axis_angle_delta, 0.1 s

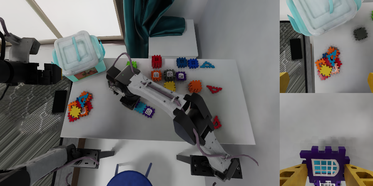R 270 64 49, -1 -1 -100, 88 -47 -1, 43. L 273 348 309, 47 0 -88, -2 -100 -1, 94. Camera 54 -5 719, 36 6 -93, 6 -100 -4

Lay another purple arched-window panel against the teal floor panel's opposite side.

right position: 0.1 0.3 -0.2; rotation: 0.14 -0.89 0.44 0.5; gripper: 2.8
left position: 0.0 0.0 0.0; rotation: 0.09 -0.87 -0.49 0.1
